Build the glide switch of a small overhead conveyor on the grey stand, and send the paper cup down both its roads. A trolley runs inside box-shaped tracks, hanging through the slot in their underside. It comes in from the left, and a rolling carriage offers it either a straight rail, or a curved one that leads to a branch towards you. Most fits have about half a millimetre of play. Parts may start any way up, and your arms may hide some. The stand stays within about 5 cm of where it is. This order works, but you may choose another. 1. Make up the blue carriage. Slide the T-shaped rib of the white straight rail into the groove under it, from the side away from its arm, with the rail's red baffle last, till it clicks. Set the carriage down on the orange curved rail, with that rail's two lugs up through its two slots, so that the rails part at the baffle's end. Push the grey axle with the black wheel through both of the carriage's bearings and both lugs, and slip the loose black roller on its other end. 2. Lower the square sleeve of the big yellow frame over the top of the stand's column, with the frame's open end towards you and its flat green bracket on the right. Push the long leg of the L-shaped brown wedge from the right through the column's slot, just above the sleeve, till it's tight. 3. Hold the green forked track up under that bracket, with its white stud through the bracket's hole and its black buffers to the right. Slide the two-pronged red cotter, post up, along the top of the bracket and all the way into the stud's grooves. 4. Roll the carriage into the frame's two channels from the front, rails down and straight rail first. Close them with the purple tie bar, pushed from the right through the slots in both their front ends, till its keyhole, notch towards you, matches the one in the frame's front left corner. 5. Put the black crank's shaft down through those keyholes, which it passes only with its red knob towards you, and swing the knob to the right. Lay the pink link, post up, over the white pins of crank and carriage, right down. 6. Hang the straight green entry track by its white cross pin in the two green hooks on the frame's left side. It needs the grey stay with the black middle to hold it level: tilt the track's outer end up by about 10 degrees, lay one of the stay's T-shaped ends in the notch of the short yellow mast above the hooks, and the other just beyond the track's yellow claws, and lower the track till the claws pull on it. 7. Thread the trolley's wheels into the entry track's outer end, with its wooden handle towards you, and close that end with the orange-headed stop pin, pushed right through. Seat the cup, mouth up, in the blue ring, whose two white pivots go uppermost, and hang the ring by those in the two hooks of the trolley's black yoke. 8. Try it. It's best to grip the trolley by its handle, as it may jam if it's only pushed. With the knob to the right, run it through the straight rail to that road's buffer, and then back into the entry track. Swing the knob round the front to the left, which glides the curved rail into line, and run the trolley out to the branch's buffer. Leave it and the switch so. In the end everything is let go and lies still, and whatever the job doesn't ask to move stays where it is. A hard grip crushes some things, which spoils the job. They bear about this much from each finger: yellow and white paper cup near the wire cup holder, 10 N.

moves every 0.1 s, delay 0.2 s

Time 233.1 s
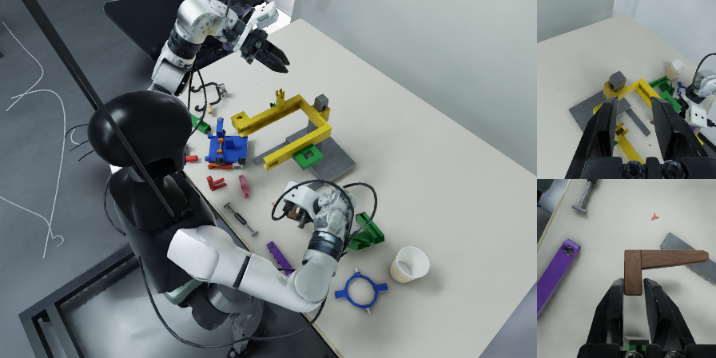C559 R525688338468591525540489591015e518647286 L513623394584550478487479403030e448623390

R554467502501501474490 L501500497
R555462504502501472490
R551459510499498470490
R548459514496494468490e501476524
R538461519491490468490e500475530
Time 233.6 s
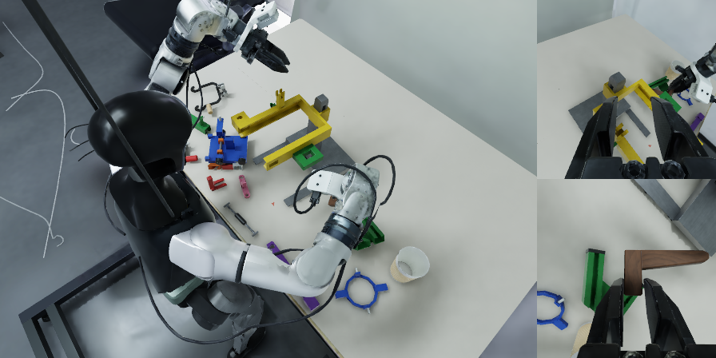C559 R548672341507596526530473592015e519637292 L513623393583550477486478403030e447623390

R530467520487487469490
R519469524485484470490
R514463525486482470490
R499463531490477473490 Le494496500
R488466535492473476490 Le494496500
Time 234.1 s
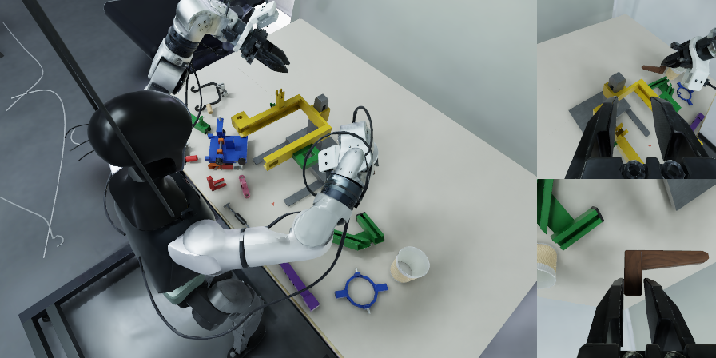C559 R559655354546587520493481598015e519628305 L513623393584550477486478403030e446622390

R475471538495470480490
R467473541496468482490 L501503499
R471482532497477487490
R478488524498485492490e493489509
R490493512500494496490e495491504
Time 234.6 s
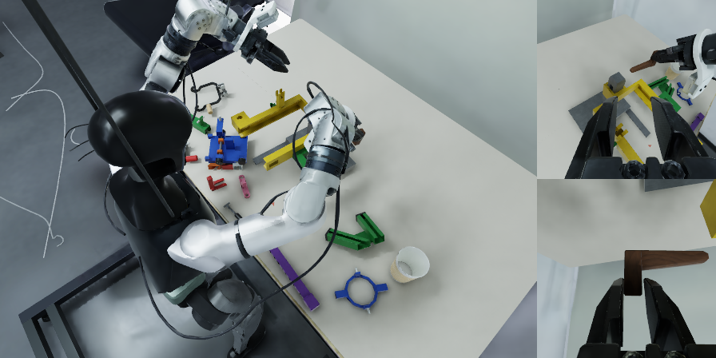C559 R549643370558573536449497586015e516622311 L512623393584550477487478403030e445621390

R497496505
R500498501
R501496500
R501495500
R501495500
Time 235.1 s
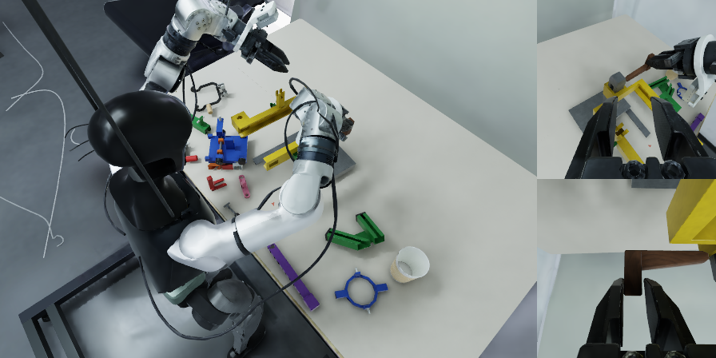C559 R546643373558572539444501583016e514620313 L512623393584550477487478403030e445622390

R501496500
R501498500
hold
hold
hold
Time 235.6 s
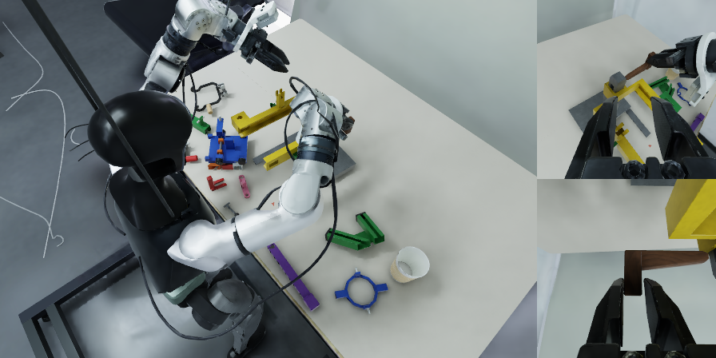C559 R546642373558571539444500583016e514620313 L512623393584550477487478403030e445622390

R498500502
R496500505500501499490
R495500507
R495501506
R498501503
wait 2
